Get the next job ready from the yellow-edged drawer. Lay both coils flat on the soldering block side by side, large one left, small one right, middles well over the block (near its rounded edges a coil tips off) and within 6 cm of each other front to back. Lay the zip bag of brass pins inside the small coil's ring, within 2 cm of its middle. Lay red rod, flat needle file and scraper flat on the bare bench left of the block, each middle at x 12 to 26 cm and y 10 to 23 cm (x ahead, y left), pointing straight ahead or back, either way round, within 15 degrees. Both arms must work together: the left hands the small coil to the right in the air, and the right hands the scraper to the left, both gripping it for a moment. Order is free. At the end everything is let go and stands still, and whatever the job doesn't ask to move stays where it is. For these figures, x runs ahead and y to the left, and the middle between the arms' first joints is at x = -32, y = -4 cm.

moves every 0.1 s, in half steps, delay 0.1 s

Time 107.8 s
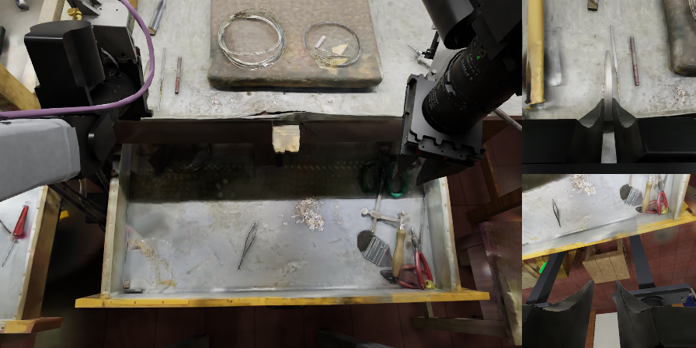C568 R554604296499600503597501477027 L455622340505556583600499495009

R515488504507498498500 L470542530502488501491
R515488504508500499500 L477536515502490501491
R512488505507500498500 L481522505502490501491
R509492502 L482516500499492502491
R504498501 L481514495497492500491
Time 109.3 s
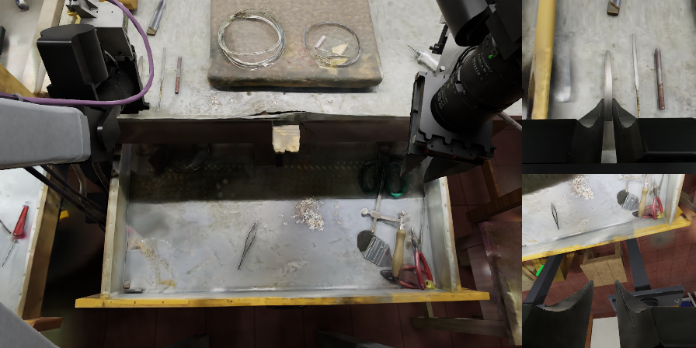C568 R556603296500600506598501478027 L450628347500554584600499501009

L500498500500500500515
L502498501500502500512
L512498502
L512476505506506499500
L512454510511506499500
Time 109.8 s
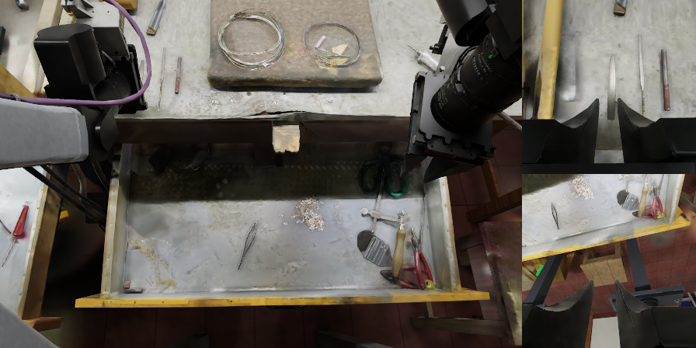C568 R556603296500600506598501478027 L448628347498554584600499503023

L514418496511504499500
L517384483510504500500
L522370451497504500500
L527374429486506499500
L527394439488506498500
L527404468498506499500
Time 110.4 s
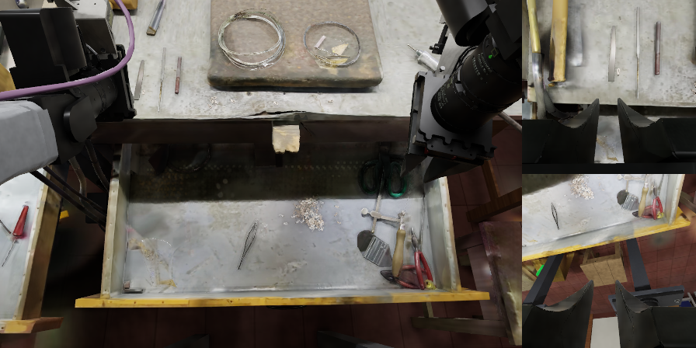C568 R556603296500600506598501478027 L449619333497568573600500505023

L524418499510506498500
L524432512515506497500
L523440519517506498500
L523442519517506498500
L523442519517508498500
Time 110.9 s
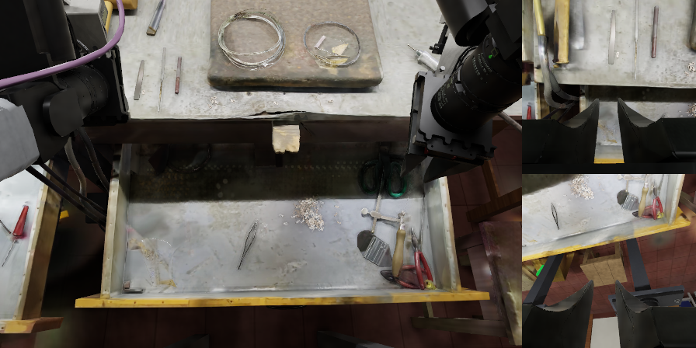C568 R556603296500600506598501478027 L449615328496572569600500505023

L522442518515508497500
L517450517515506497500
L514468511510506498500
L510490503
L507498504
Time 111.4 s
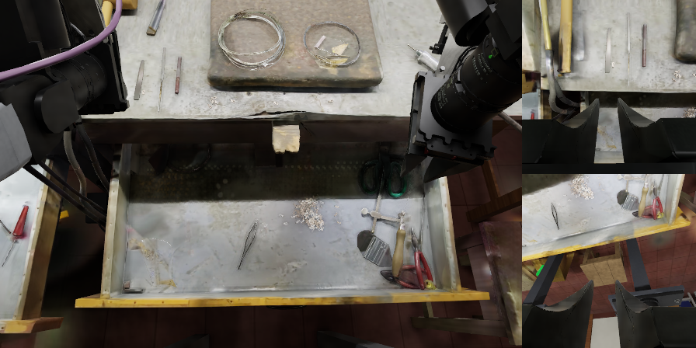C568 R556603296500600506598501478027 L451608330497567574600500504023

L506500502
L503500503
hold
hold
hold
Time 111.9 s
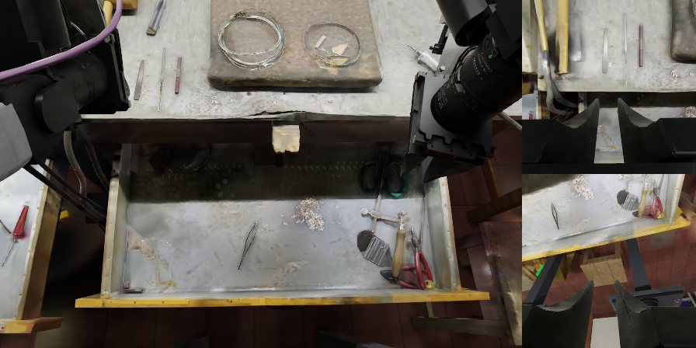C568 R556603296500600506598501478027 L452608330499567574600499502023

hold
hold
hold
hold
hold
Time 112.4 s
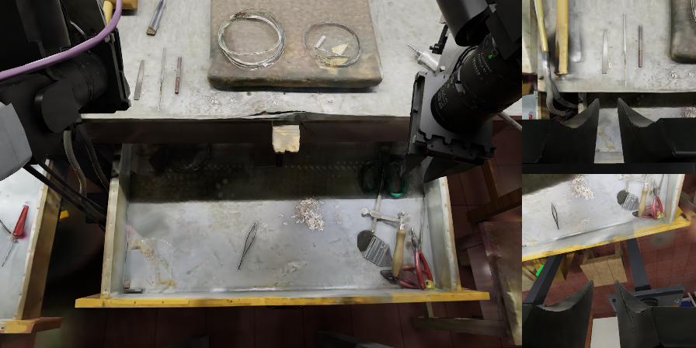C568 R556603296500600506598501478027 L452608330499567574600499502023

hold
hold
hold
hold
hold
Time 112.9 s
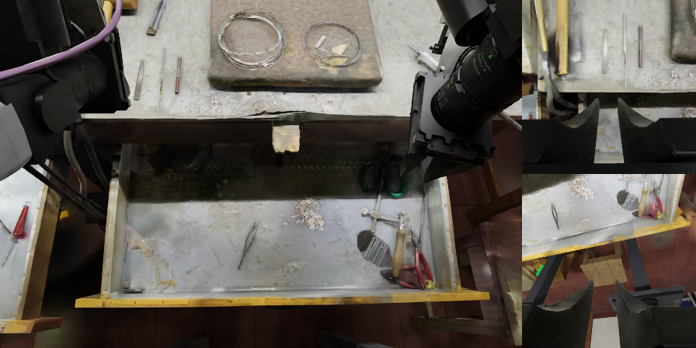C568 R556603296500600506598501478027 L452608330499567574600499502023

hold
hold
hold
hold
hold
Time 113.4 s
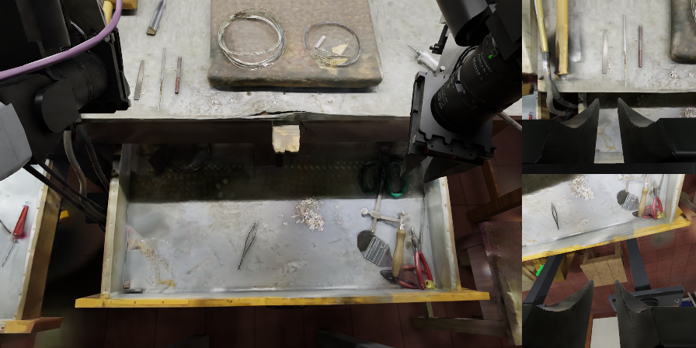C568 R556603296500600506598501478027 L452608330499567574600499502023

done
